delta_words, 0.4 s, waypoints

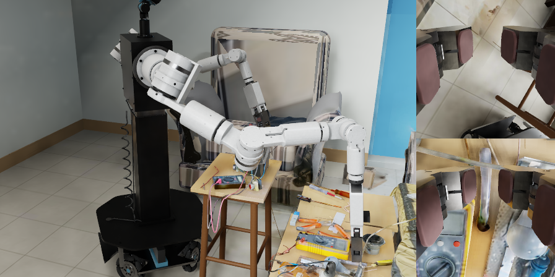R 513 916 1321, 11 99 -4, -31 -1 -95, 36. L 318 815 2321, 31 90 -30, 20 -38 -91, 40. Base. Camera 956, 0 34 94, 100 0 0

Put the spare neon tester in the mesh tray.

R down 8 away 4 tipaway 0 close 1 L right 0 close 1 B500500500
